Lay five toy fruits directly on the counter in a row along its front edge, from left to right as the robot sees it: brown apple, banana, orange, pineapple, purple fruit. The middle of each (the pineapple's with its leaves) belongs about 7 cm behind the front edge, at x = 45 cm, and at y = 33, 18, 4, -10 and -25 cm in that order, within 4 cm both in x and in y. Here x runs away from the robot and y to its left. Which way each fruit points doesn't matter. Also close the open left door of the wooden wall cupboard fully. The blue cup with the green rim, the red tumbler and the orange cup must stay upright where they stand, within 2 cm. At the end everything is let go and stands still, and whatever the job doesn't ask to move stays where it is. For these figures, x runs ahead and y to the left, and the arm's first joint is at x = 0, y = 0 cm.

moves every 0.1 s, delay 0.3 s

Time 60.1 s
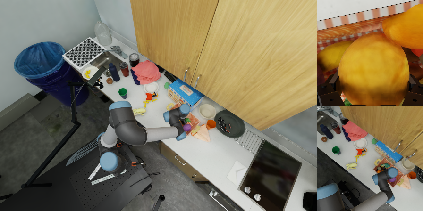C563 R547805368502599511447492584063

R502472501
R502471501
R502471501
R502470501
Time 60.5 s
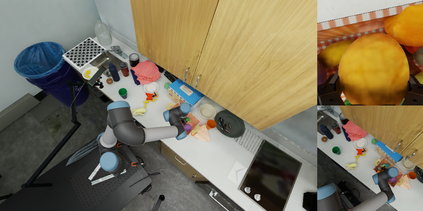C563 R546801368501599510447492584063

R502469501
R503469501
R503471500
R503471500
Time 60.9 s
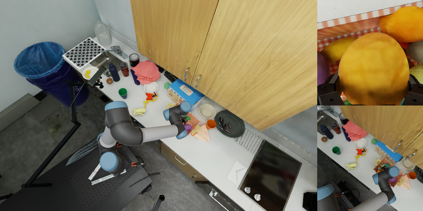C563 R546795368501599510447492584063

R502471500
R502470500
R502469500
R502468500
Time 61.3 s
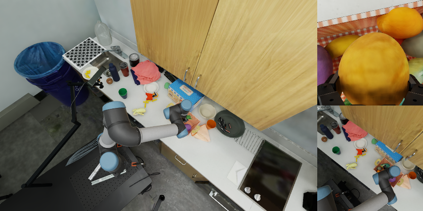C563 R546790368501599510447492584063

R502471500
R502476500
R502482500
R502487500
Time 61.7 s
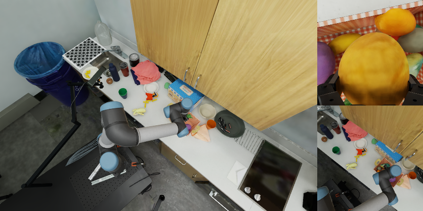C563 R546784368501599510447492584063

R502490500
R502492500
R502493500
R502495500
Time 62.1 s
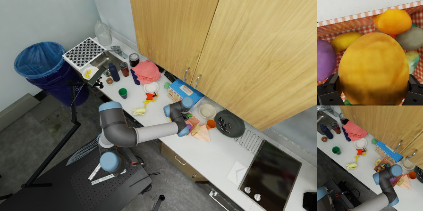C563 R546781368501599510447492584063

R502497500
hold
hold
hold
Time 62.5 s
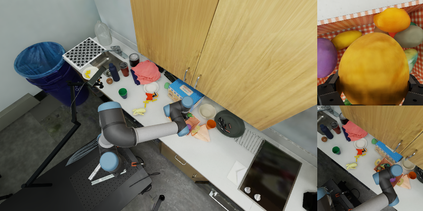C563 R547779368502599511447492584063

R500502500
R499502500
R499502500
R499502500
R499502500
R499502500
R497502499500501500490
R489503497499505499490
R478503493499511497490
R465503488498519494490
R452503483499526491490
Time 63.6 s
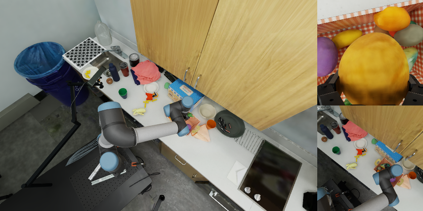C563 R547779368502599511447492585063

R440504477499532489490
R431505472501536487490
R425507467502539485490
R423508465504539485490
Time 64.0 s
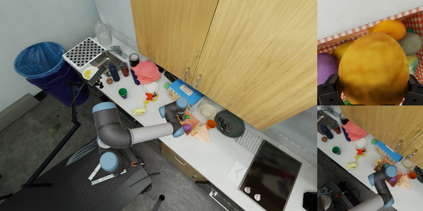C563 R540780366507599509459495591063

R425509463505538485490
R431509465506535486490
R441509469506529488490
R455507476505522491490
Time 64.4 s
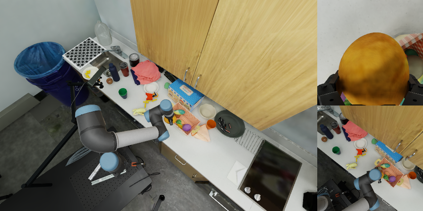C563 R523782359520598505489497599063

R470504484504514494490
R482502491503508496490
R491500495502504498490
R495500498
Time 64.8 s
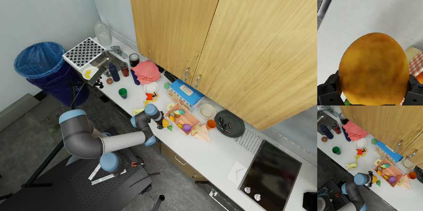C563 R509784353531595503512493599063

R497499499
hold
hold
hold
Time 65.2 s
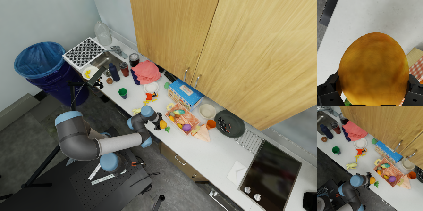C563 R505785350533594503519491598063

hold
hold
hold
hold
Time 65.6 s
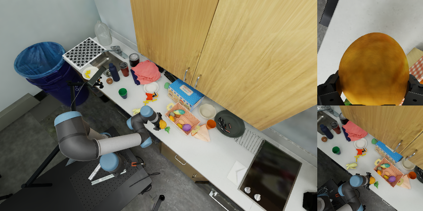C563 R505784350534594503519490598063

R501507500
R501513500
R501518500
R500522500
R500525500
R500526500
R500527500
R500526500
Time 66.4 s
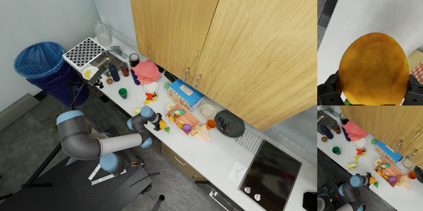C563 R505788350534594503519490598063

R500526500
R499526500
R499527499
R499527499
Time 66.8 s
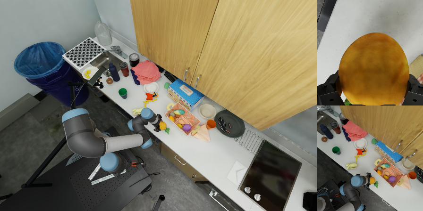C563 R505793351534594503519490598063

R499527499
R500527499
R500527500
R500526500
